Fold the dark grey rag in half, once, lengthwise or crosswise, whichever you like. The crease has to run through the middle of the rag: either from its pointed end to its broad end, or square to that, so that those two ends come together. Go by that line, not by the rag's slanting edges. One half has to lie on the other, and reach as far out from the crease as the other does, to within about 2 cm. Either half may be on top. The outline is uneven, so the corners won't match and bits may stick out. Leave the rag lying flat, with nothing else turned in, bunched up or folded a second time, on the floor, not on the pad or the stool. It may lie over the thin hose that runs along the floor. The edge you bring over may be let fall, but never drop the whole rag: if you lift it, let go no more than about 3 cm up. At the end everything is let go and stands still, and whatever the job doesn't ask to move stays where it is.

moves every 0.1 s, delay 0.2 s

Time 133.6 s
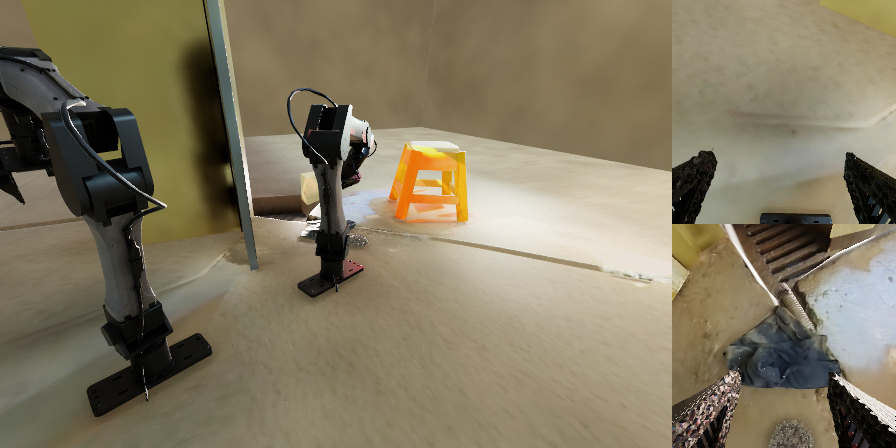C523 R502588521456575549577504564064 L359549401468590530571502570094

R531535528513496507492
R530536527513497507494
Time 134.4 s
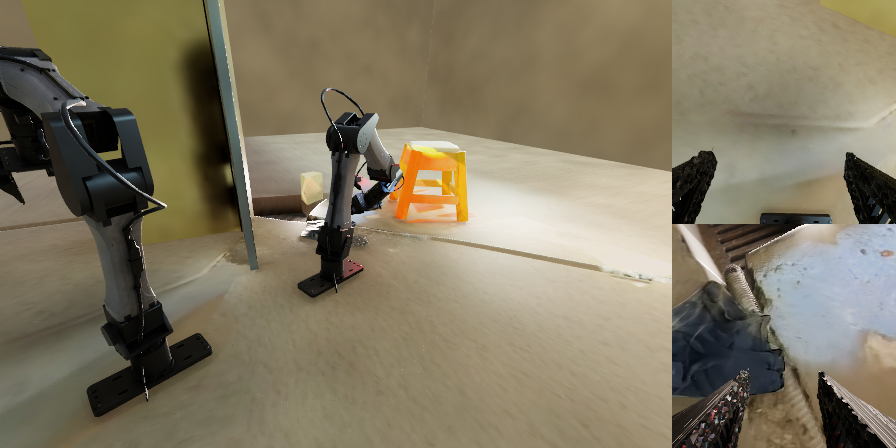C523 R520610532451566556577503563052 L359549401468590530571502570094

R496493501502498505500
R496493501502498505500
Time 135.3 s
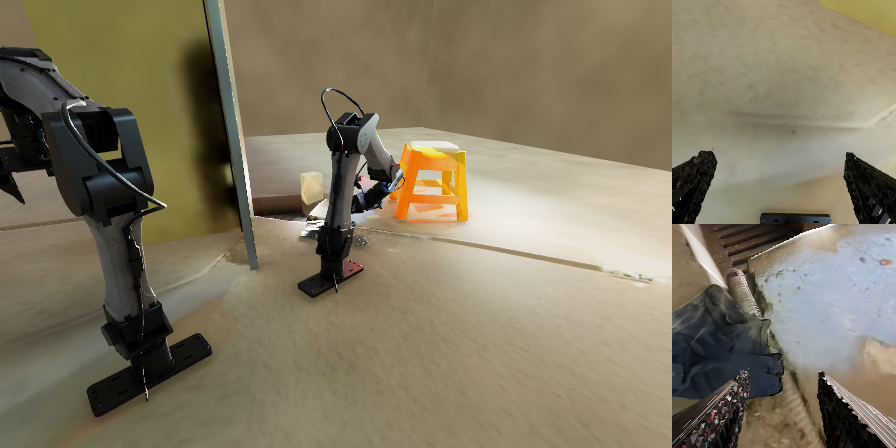C523 R519609533449564557576502565052 L359549401468590530571502570094

hold
hold
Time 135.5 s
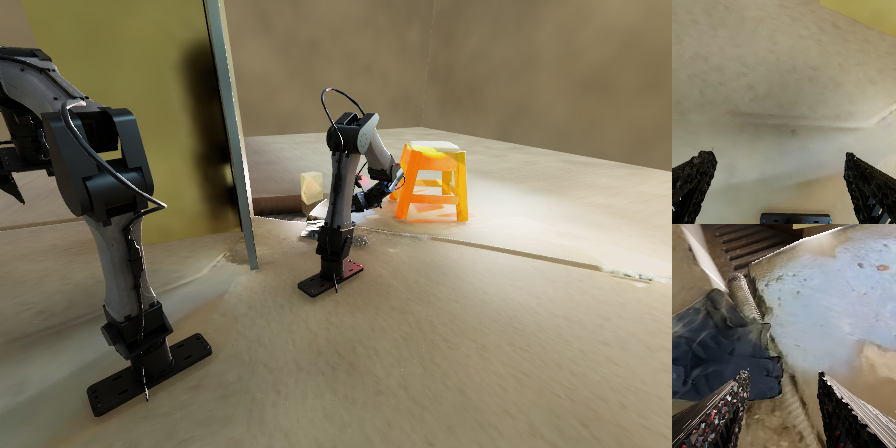C523 R519608533448563558576502565052 L359549401468590530571502570094

R499501498
R499501498
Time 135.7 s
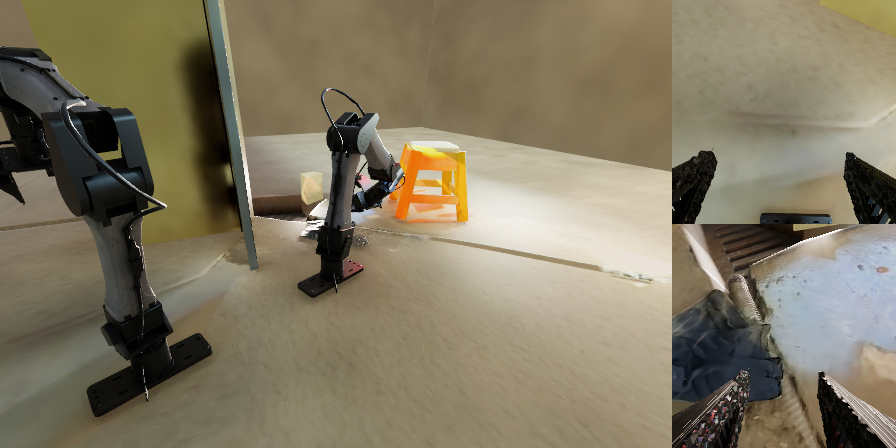C523 R519608533448563558576502565052 L359549401468590530571502570094

R499501498
hold
hold
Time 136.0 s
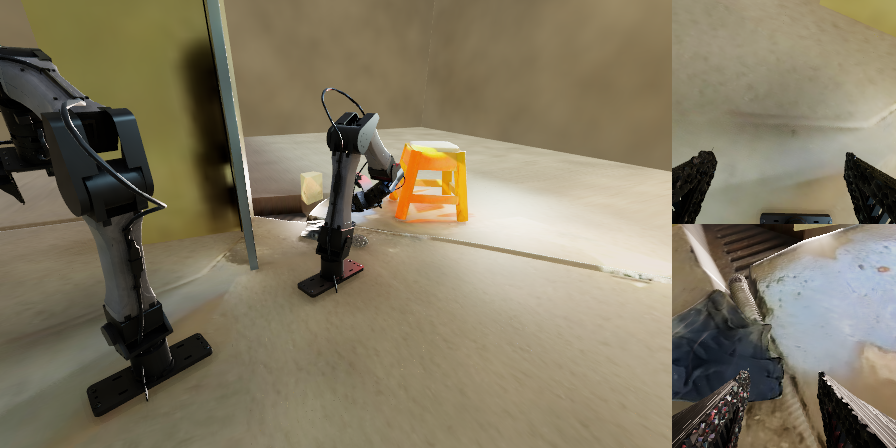C523 R519608533448563558576503565052 L359549401468590530571502570094

hold
hold
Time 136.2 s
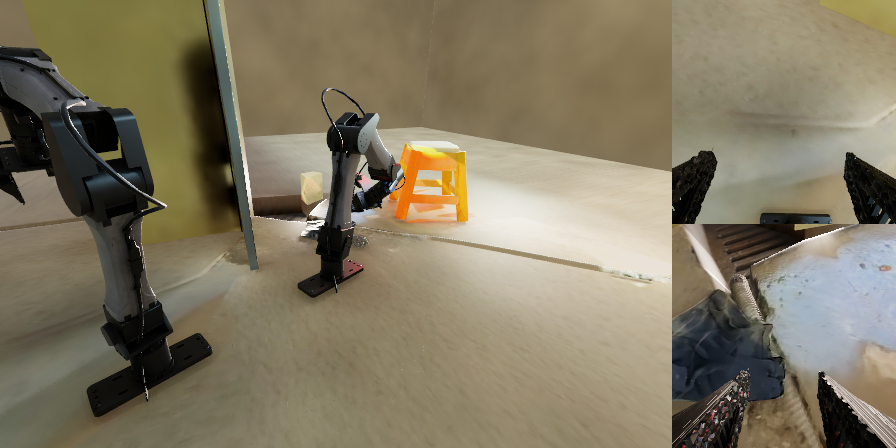C523 R519608533448563557576503565052 L359549401468590530571502570094

hold
R499506501498501504500
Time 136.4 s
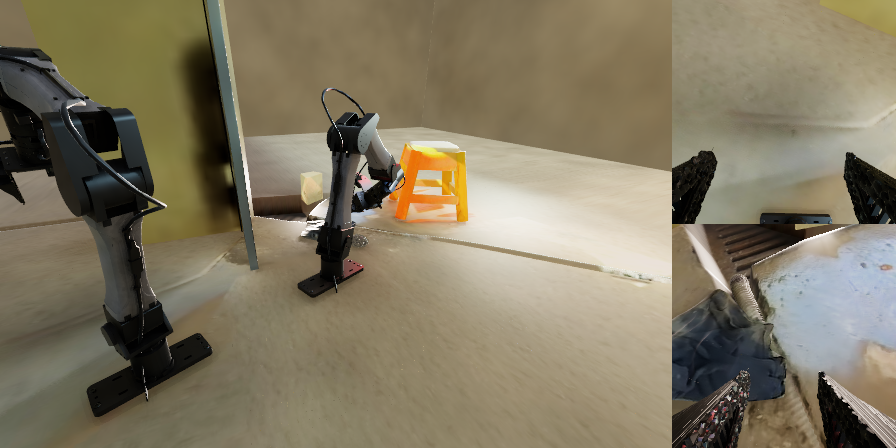C523 R519608533447563557576504565052 L359549401468590530571502570094

R498511502497501507500
R497519502495501512495
R496521502495502515495
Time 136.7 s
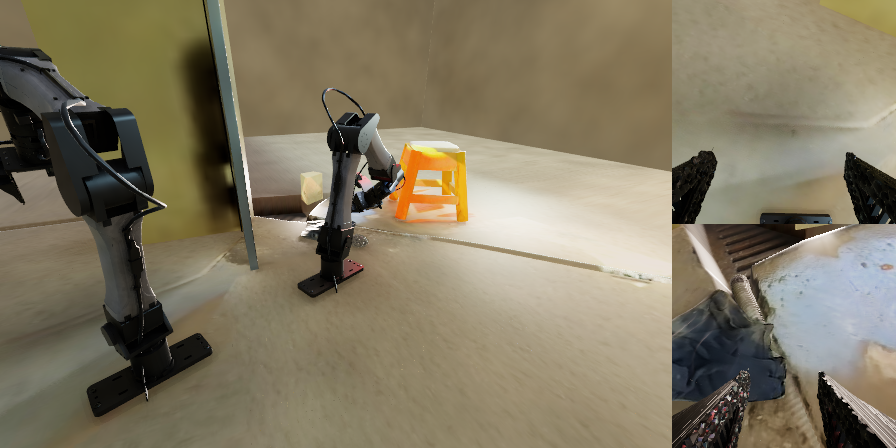C523 R519609533447563557575505565052 L359549401468590530571502570094

R496516502496502513495
R496512502497502512494
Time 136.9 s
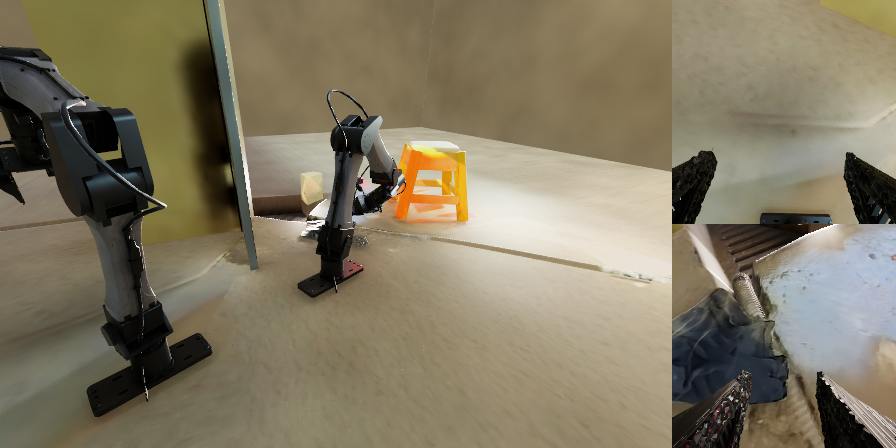C523 R518612533443561555575511565049 L359549401468590530571502570094

R497508503498502510495
R499506503498502509500
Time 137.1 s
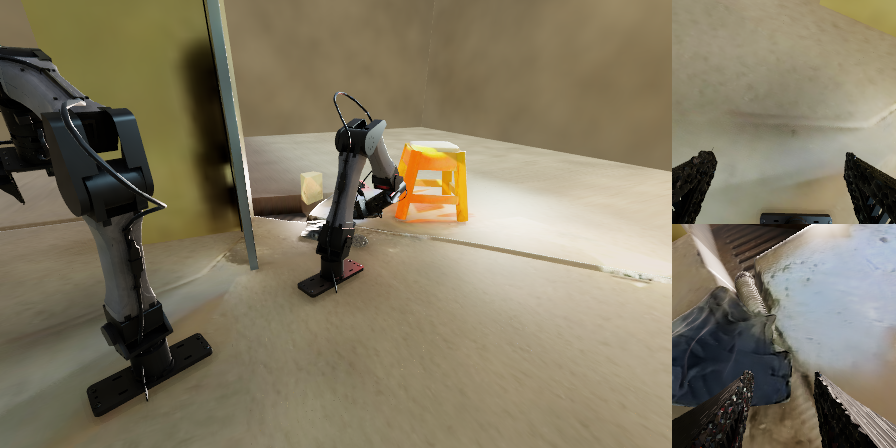C523 R517616533439559553574519564045 L359549401468590530571502570094

R498506502498502506500
R498506501499501504500
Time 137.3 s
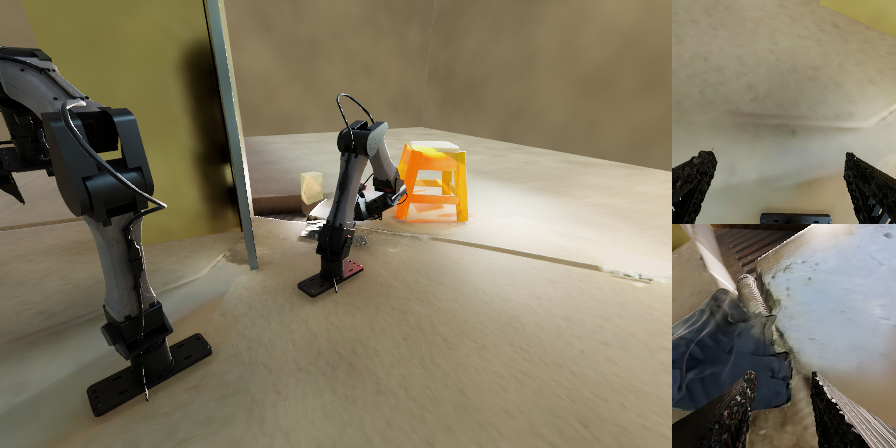C523 R517617533437556553574523564043 L359549401468590530571502570094

R497507501
R497506501
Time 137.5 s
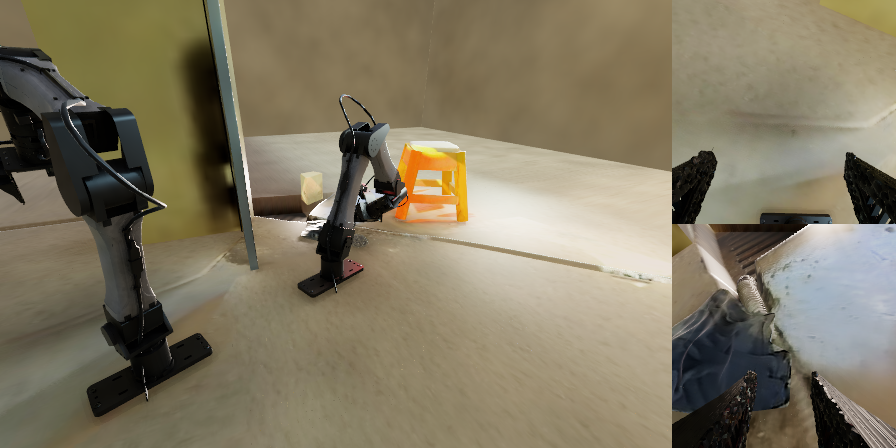C523 R517618533436555553573525563042 L359549401468590530571502570094

R498506501500501501495
R498506501501501500495
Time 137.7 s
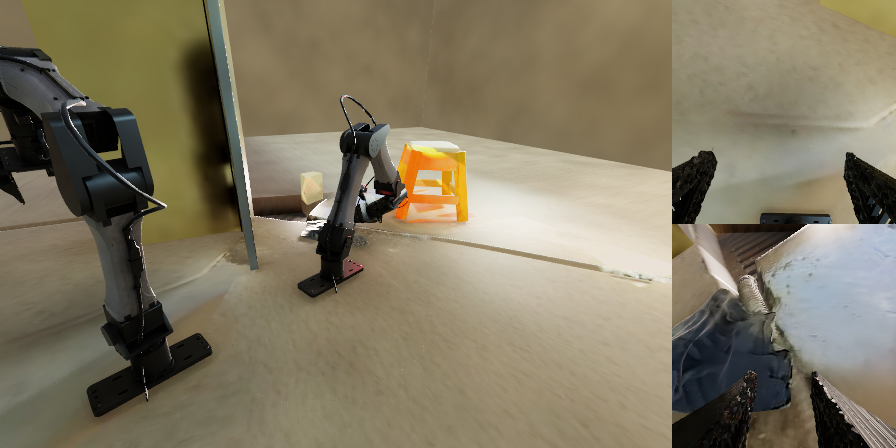C523 R517619533435555552573526563042 L359549401468590530571502570094

R497507500501501500492
R496507499500501501492
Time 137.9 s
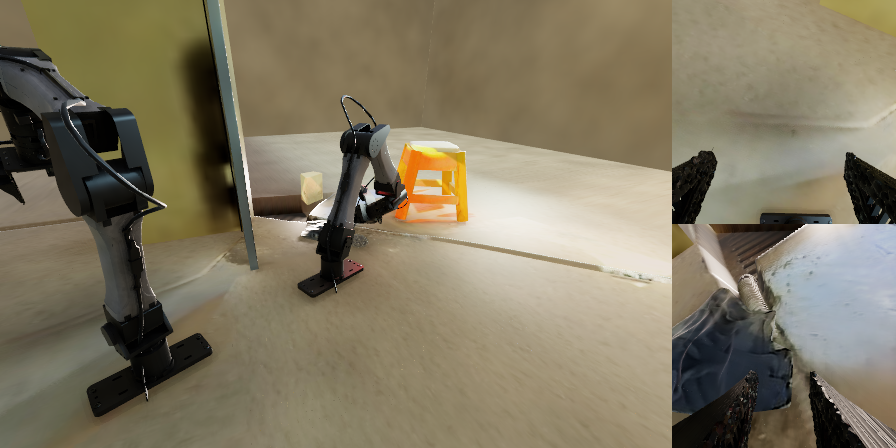C523 R517619533435555552573527563039 L359549401468590530571502570094

R495507498499501501492
R494508497499501502492
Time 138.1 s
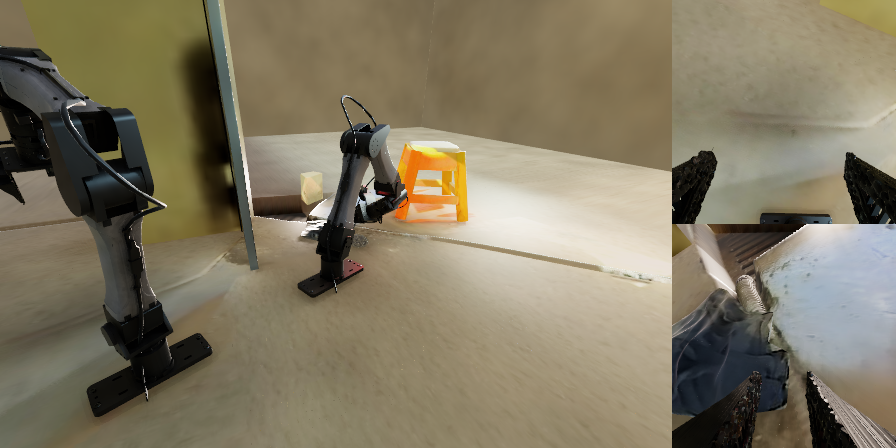C523 R517619534435555553573525563034 L359549401468590530571502570094

R494508496498501502492
R494508496498501502492
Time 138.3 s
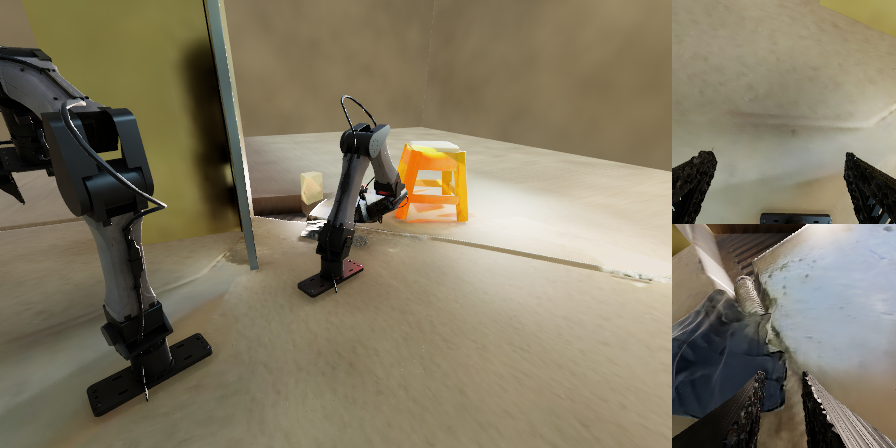C523 R517619534436554554573525563028 L359549401468590530571502570094

R494508495498500501492
R494507496498500501492
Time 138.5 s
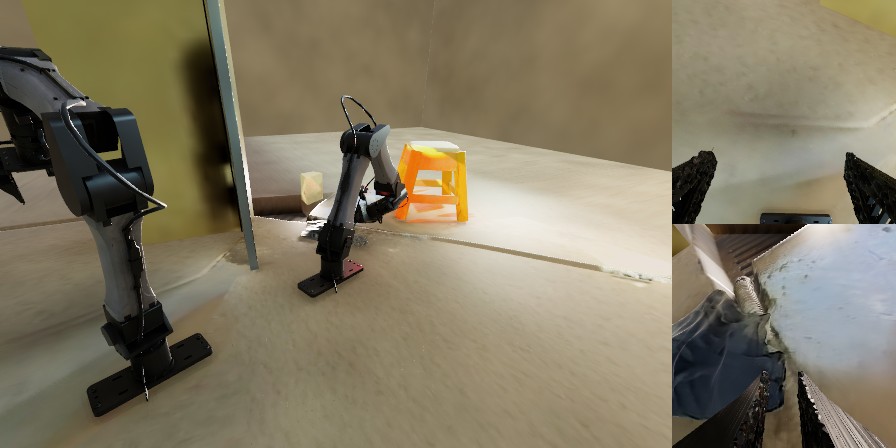C523 R517619534436554554574525563022 L359549401468590530571502570094

R494507496498500501492
R494507496499500501493
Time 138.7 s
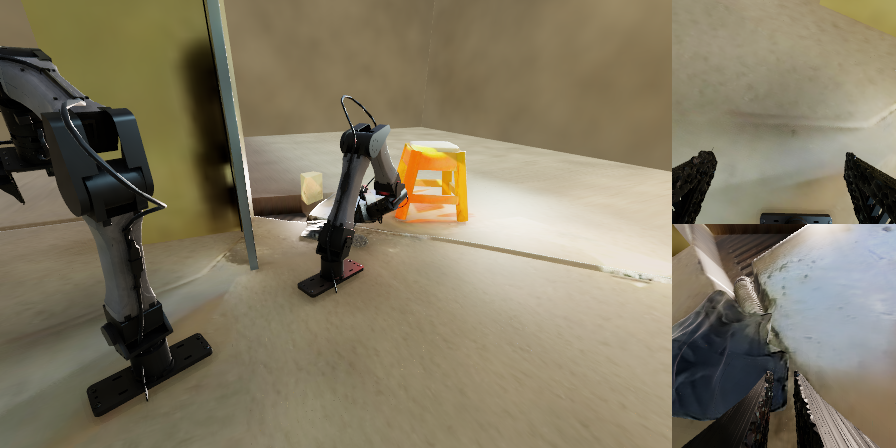C523 R517619534436554554574525563017 L359549401468590530571502570094

R494507496499500501495
R494507496499500501495
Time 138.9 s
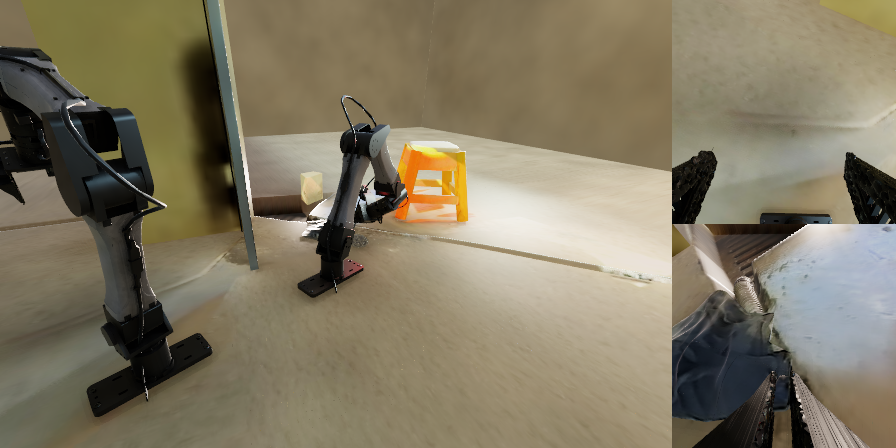C523 R517619534436554554574525563011 L359549401468590530571502570094

R494507496499500501495
R494508496498500501495
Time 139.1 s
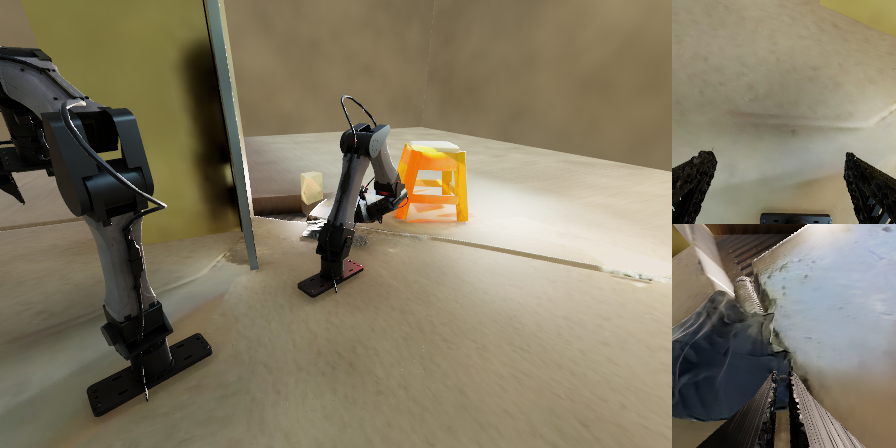C523 R517619534435554554574525563010 L359549401468590530571502570094

R494507496498500501506
R494506496
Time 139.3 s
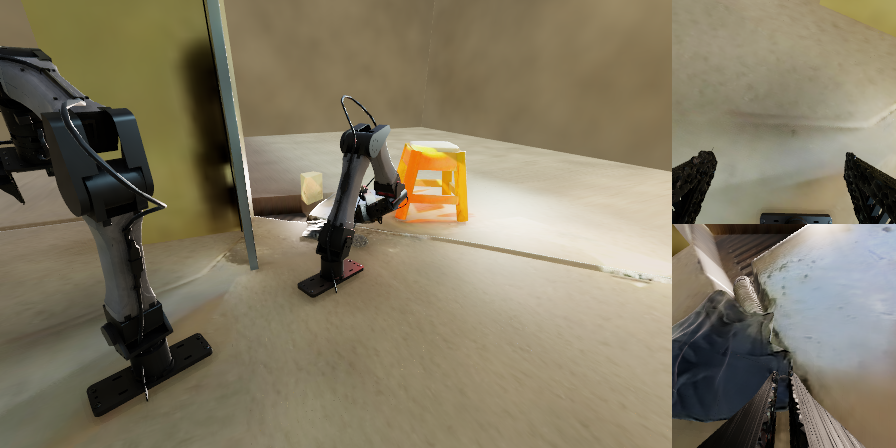C523 R517620534436554554574525563010 L359549401468590530571502570094

R495506496
R495506496
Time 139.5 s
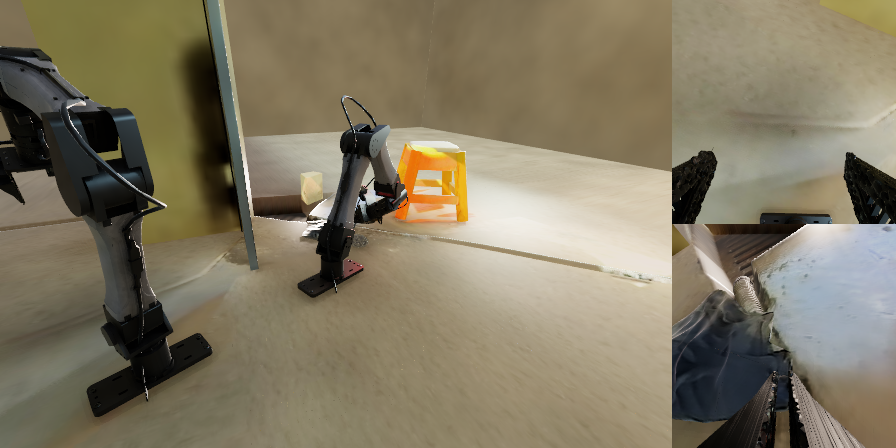C523 R517620534436554554574525563010 L359549401468590530571502570094

R495506496
R495506496
R495506496
R495505497
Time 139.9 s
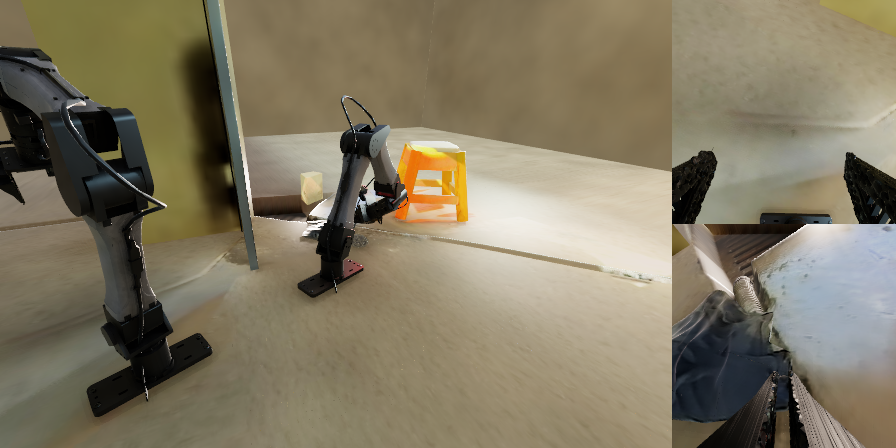C523 R517620534436554554574525563010 L359549401468590530571502570094

R497504497
R498503497
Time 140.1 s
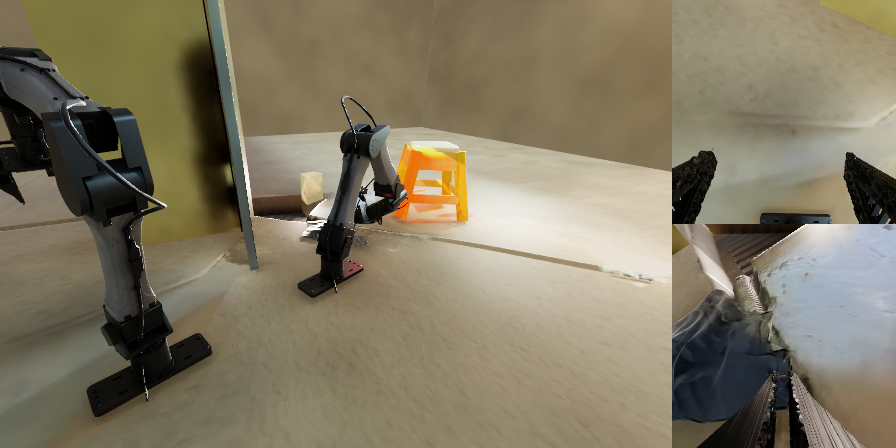C523 R517620534436554554574525563010 L359549401468590530571502570094

R498503497
R497503497
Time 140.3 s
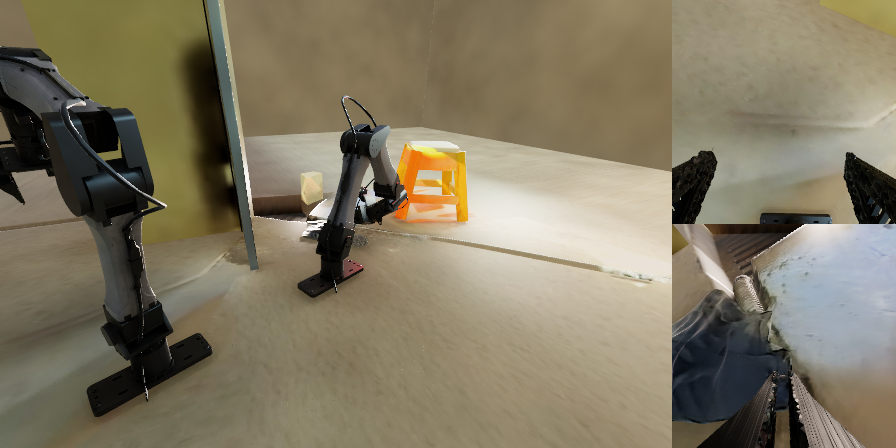C523 R517620534436554554574525563010 L359549401468590530571502570094

R497503497
R498503497
R498503497
R498503497
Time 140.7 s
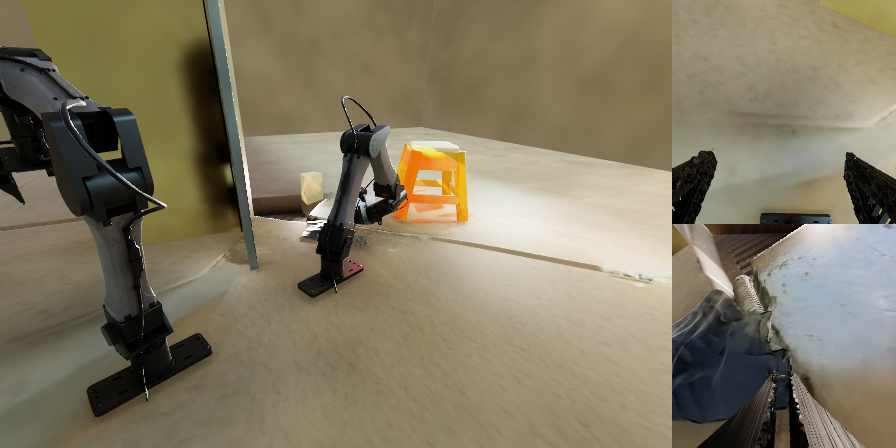C523 R517620534436554555574525562010 L359549401468590530571502570094

R498503497
R498503498
R498503498
R498503498
R500497498500500496500
R501491499501501491500
R502484499503501488500
R503478501504501484500
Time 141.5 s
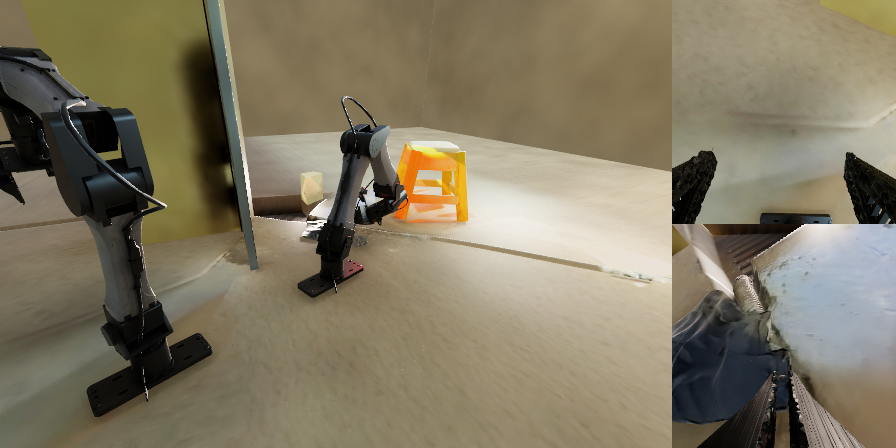C523 R517621534436554555574525562010 L359549401468590530571502570094

R505472505506501482500
R507467509509501480500
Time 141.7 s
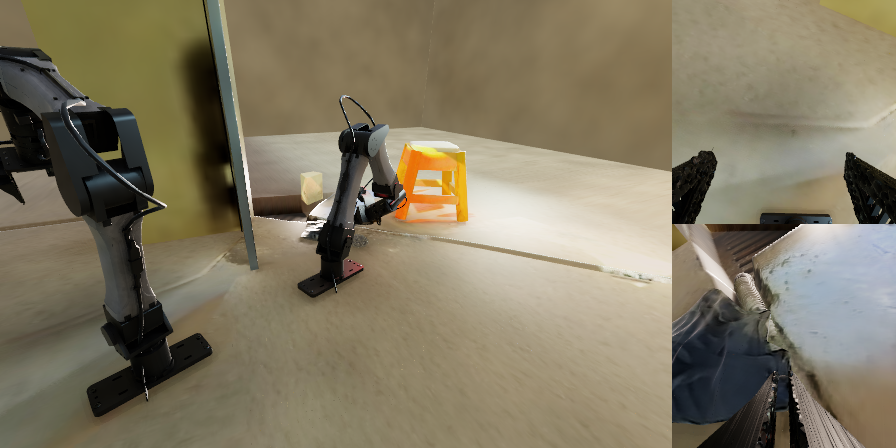C523 R516620532438556555575523562010 L359549401468590530571502570094

R507458510512501477500
R507450511514501473500
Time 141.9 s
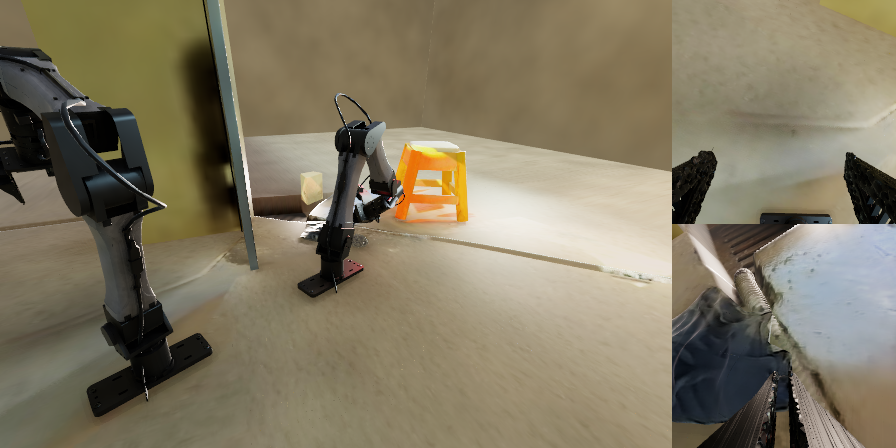C523 R516618531441560555576519562010 L359549401468590530571502570094

R502446510515501471500
R499445508515502470500
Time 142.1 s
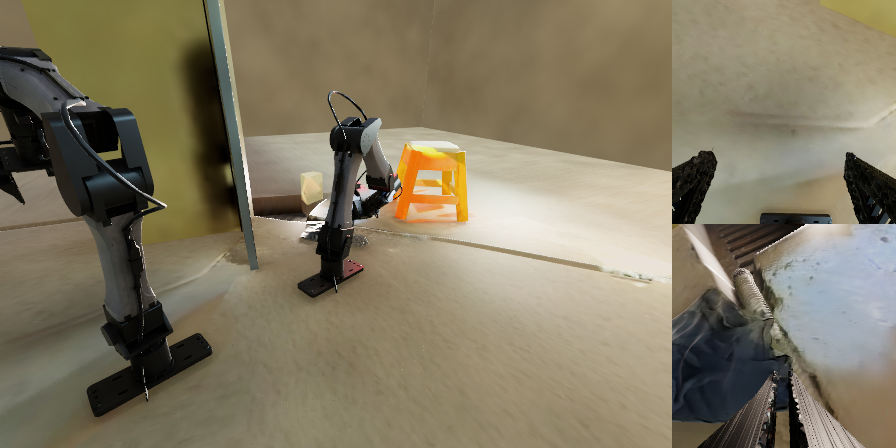C523 R515614531446563556577510563010 L359549401468590530571502570094

R492448505515503470500
R488450503515504471500
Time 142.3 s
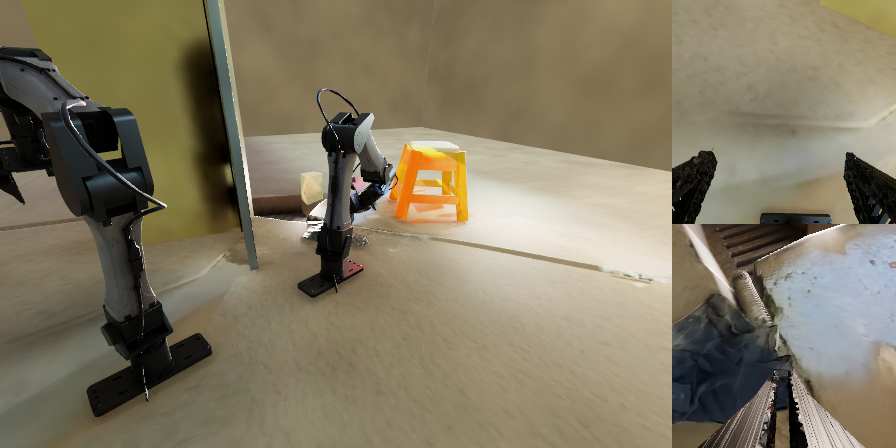C523 R514608532453566559577498564009 L359549401468590530571502570094

R484453501516505471500
R482454501517506471500
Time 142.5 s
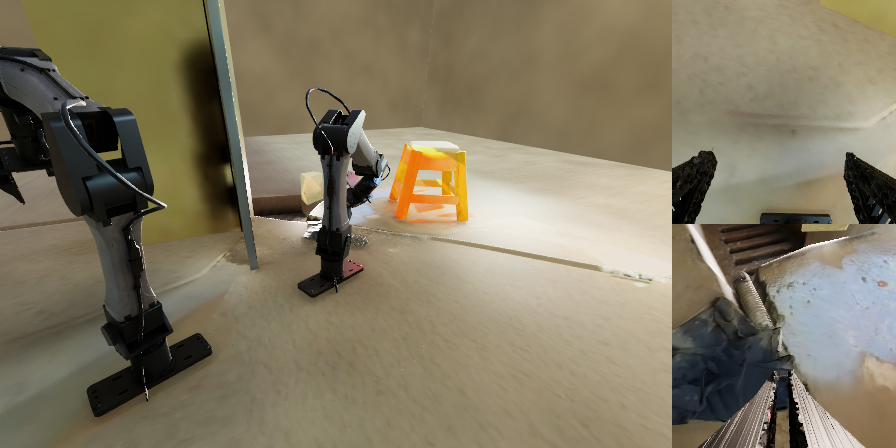C523 R509602530462569561574483565009 L359549401468590530571502570094

R480458501518507472500
R479461501518508473500
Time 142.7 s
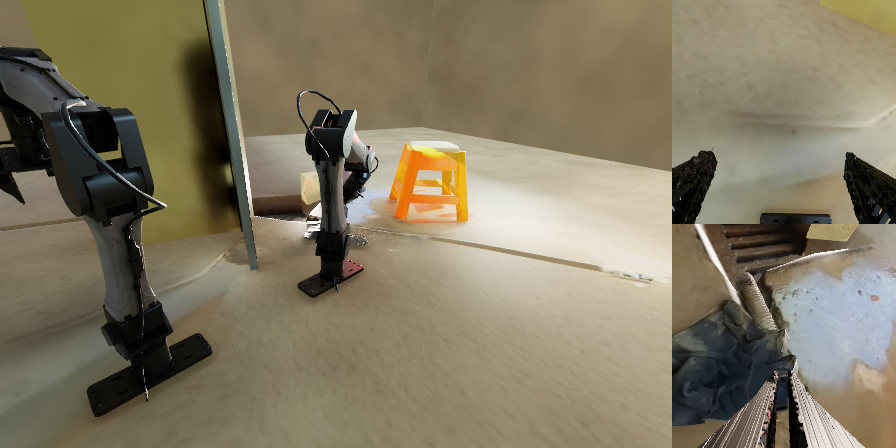C523 R505599529467571563571474566009 L359549401468590530571502570094

R492466506517509480500
R492470506517510481500
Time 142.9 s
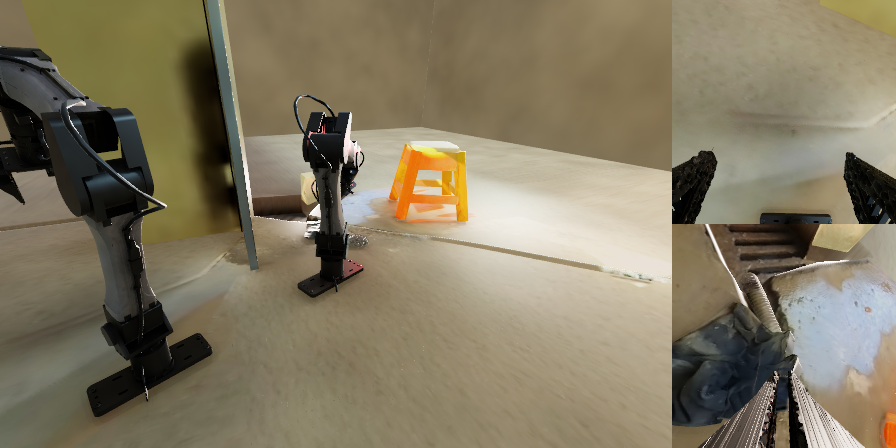C523 R498596526475572565565463566009 L359549401468590530571502570094

R489472505519510480500
R489471506518508483500
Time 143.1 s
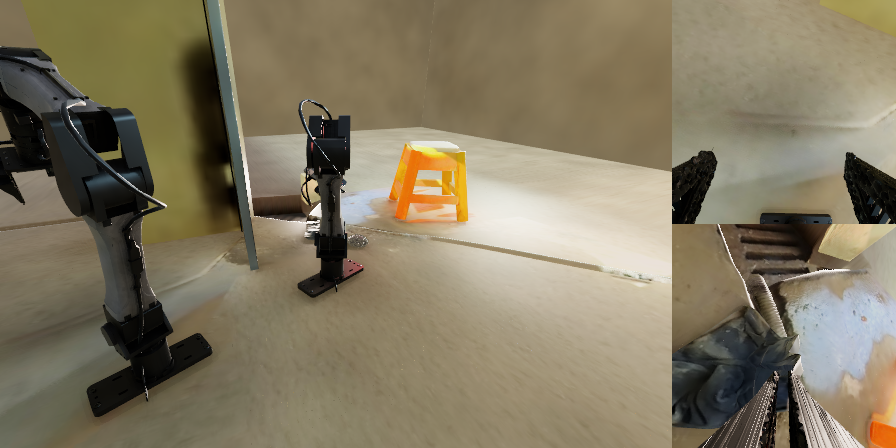C523 R494596525481572566561455566009 L359549401468590530571502570094

R487473505520509483500
R488475508522511483500
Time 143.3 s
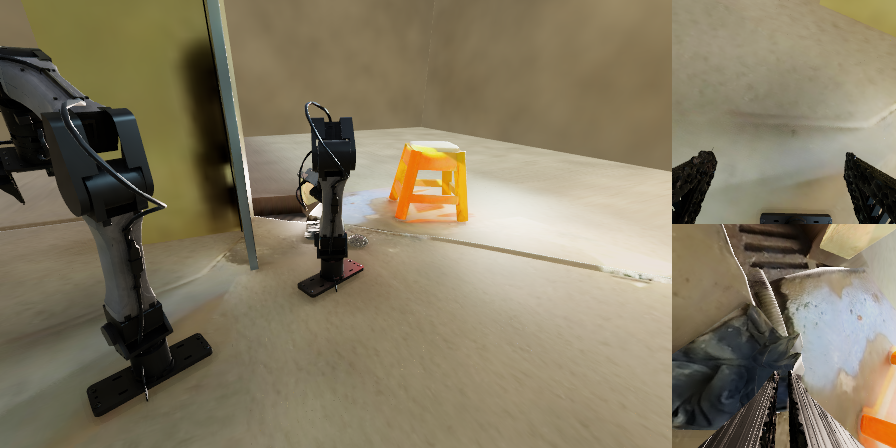C523 R487598522488573567553447566009 L359549401468590530571502570094

R490475508521510486500
R489477508522510486500
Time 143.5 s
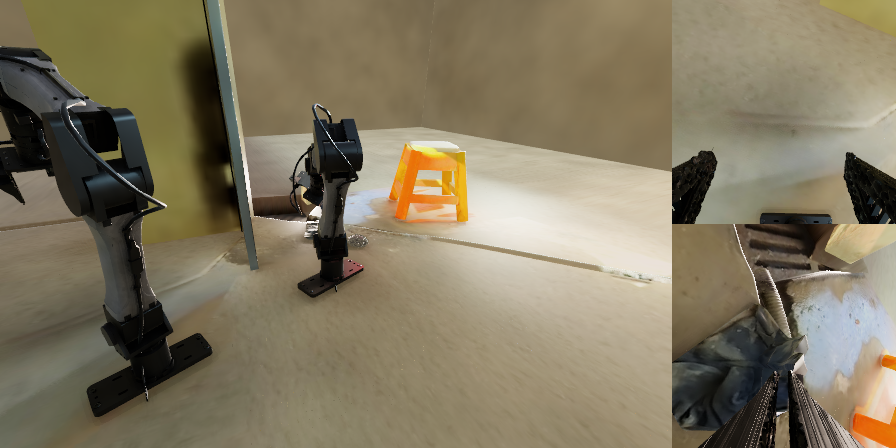C523 R484599521495572570548441565009 L359549401468590530571502570094

R488479511524511485500
R490480511521509489500
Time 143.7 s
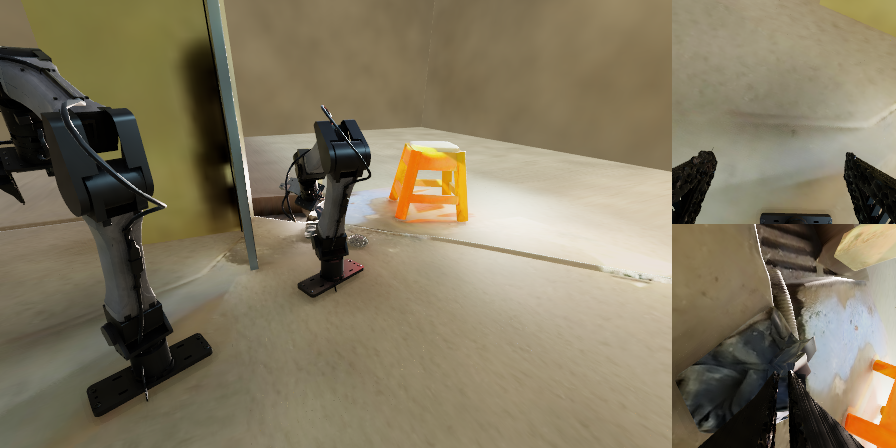C523 R481601519498570571543437564009 L359549401468590530571502570094

R490486510521509488500
R490485512523510487500
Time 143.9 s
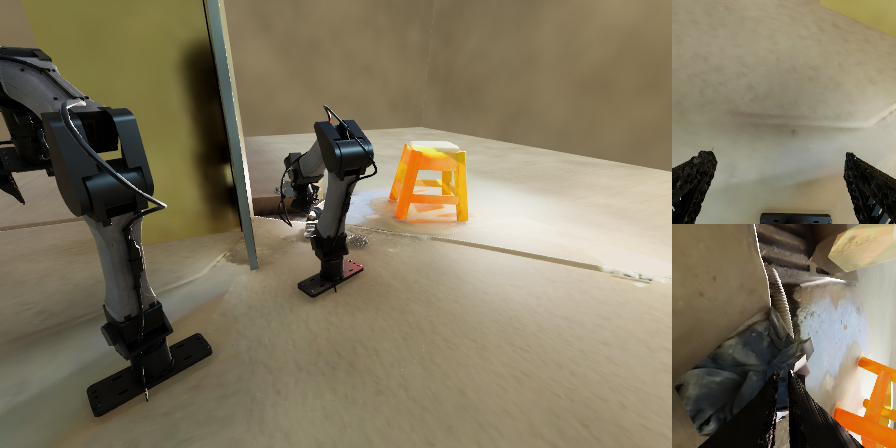C523 R478603518504567574536430562009 L359549401468590530571502570094

R484491509524509483500
R484493508524508482500
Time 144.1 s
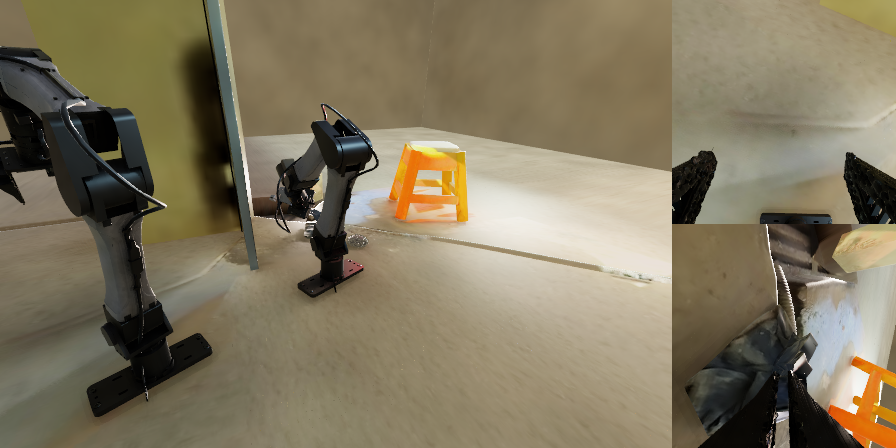C523 R476605517510564576530425559009 L359549401468590530571502570094

R491484511525509486500
R496478513524509489500
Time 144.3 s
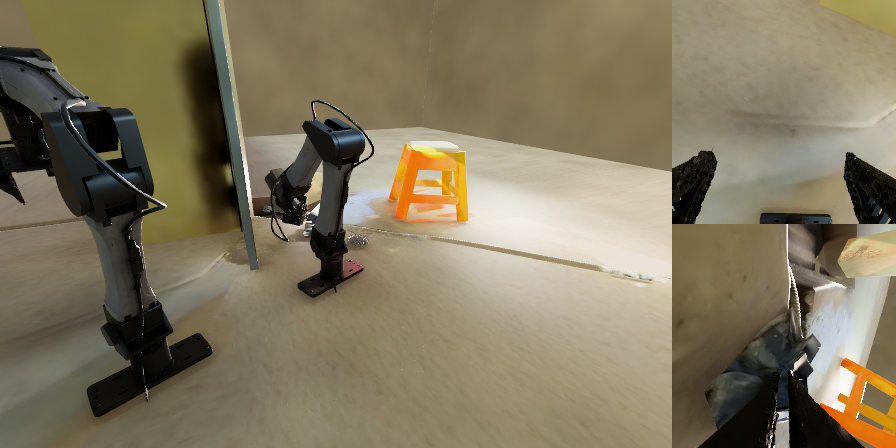C523 R472612516517559579516419557009 L359549401468590530571502570094

R497472514522508496514
R496471513519507500514
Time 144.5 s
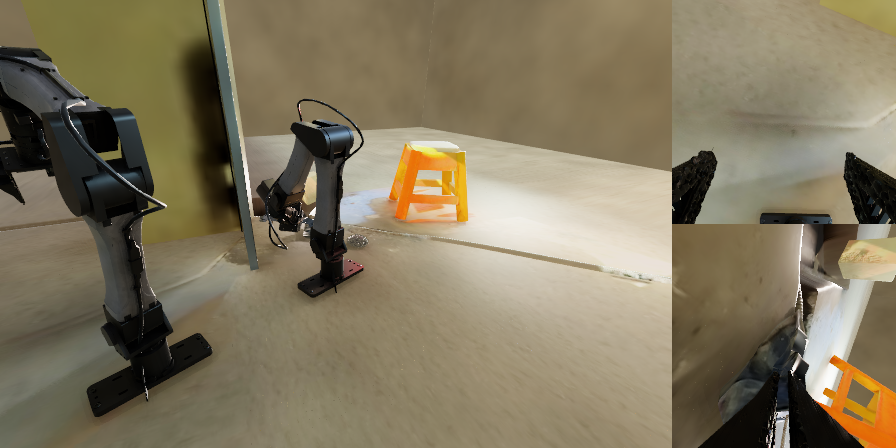C523 R472613516522554581510416553009 L359549401468590530572502570094

R495472508514505504519
R495475503510505506511
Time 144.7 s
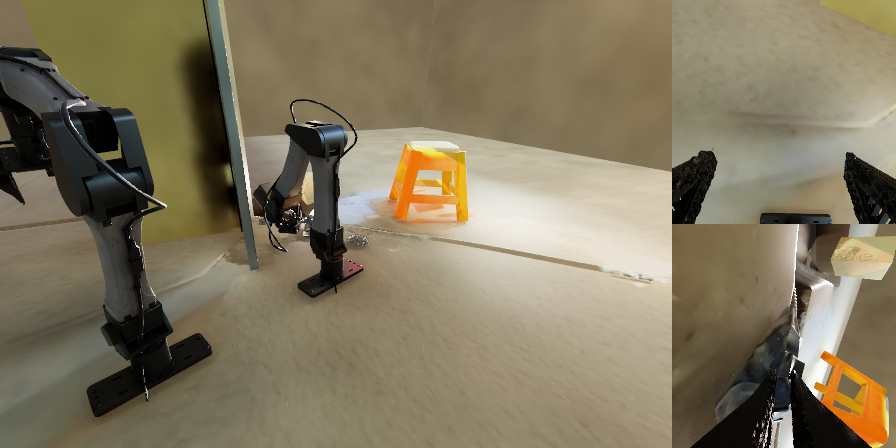C523 R471613516525549583508413549018 L359549401468590530572502570094

R495474496505504511512
R495470490502504515507
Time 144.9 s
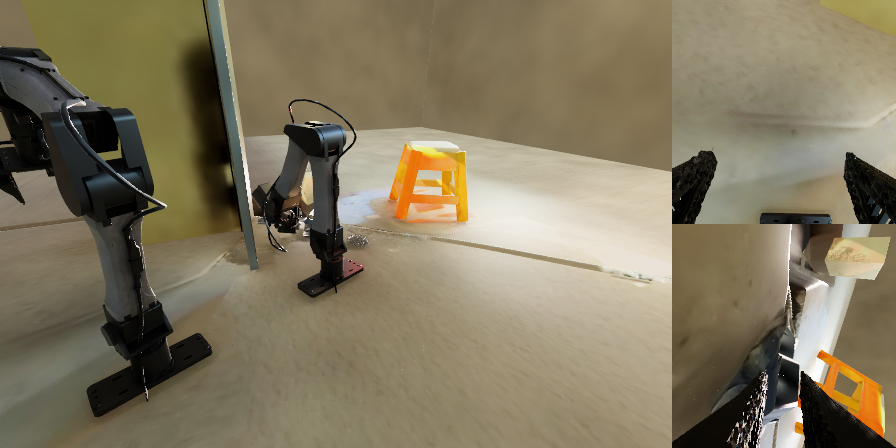C523 R471612517525548584508412547029 L359549401468590530572502570094

R496464488498507520512
R498462488495509523509
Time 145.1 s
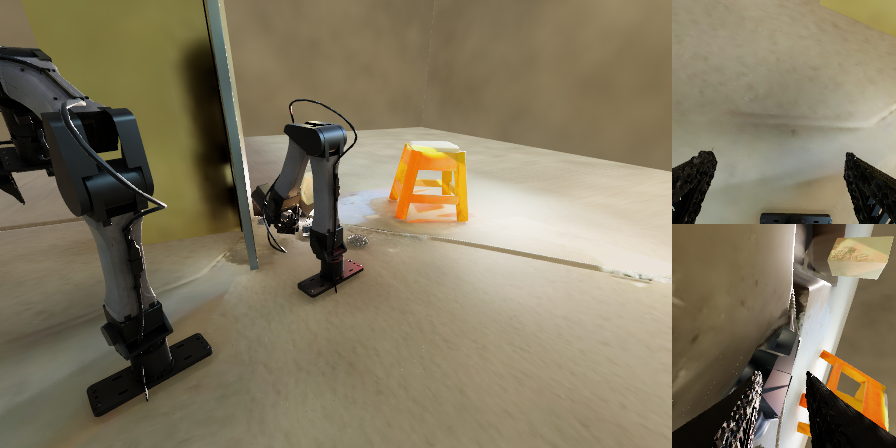C523 R471613515525550583510413549036 L359549401468590530572502570094

R503464490493511524513
R511467490492512524509
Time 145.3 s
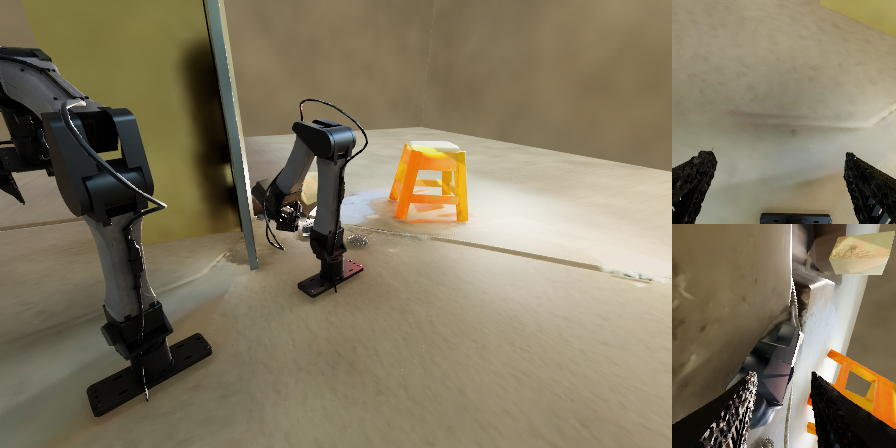C523 R470610512522554581518416551044 L359549401468590530572502570094

R517470493491513524513
R519470496492513525509
